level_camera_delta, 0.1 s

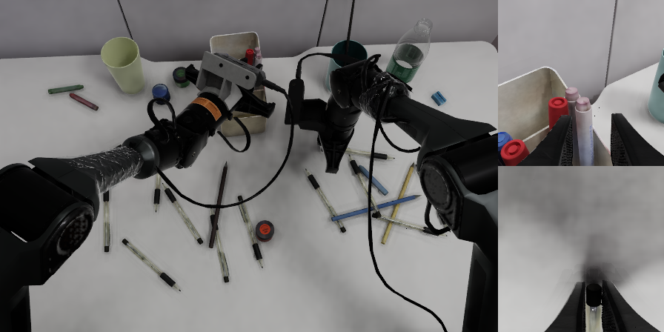R 153 817 388, -3 100 2, 14 -1 99, 8. L 4 687 475, 49 30 82, 86 -4 -50, 23. Camera 838, 0 92 39, 100 0 0

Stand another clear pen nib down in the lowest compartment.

R497469500511500513492 L473469464496498496499
